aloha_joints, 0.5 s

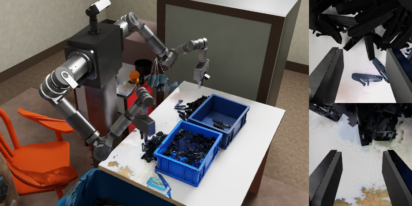R joints 135 -89 -118 -100 30 135 -15, 335 -166 130, 2 2 -100, 85 -53 0, 27. L joints -127 -74 122 -102 -37 122 -34, 507 395 183, 1 0 -100, -12 -99 0, 28. Camera 874 -1473 1332, -28 78 -56, 94 34 0
[-2.218, -1.288, 2.135, -1.779, -0.645, 2.137, -0.601, 0.35, 2.349, -1.545, -2.066, -1.739, 0.532, 2.348, -0.262, 0.33]

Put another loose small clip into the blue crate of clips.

[-2.218, -1.288, 2.135, -1.779, -0.645, 2.137, -0.601, 0.37, 2.260, -1.474, -2.140, -1.714, 0.533, 2.215, -0.280, 0.31]
